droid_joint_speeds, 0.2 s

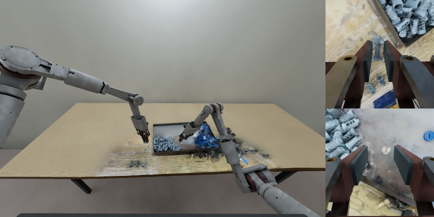R joints 141 -88 -106 -82 28 113 -3, 600 -139 63, 21 25 -95, 49 -86 -12, 37. L joints -31 87 49 -87 -145 48 -16, 574 111 85, -7 -16 -98, -51 -84 17, 16. Torso joints 634. Base. Head 0 36. Camera 109 0 679, 81 0 -59, 0 -100 0

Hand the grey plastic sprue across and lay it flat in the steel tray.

[-0.05, 0.06, 0.04, -0.08, 0.12, -0.05, -0.15, 0.51, 0.07, 0.00, -0.07, 0.09, -0.06, 0.00, 0.01, 1.00, 0.000, 0.000, 0.000, 0.00, 0.00, 0.00]
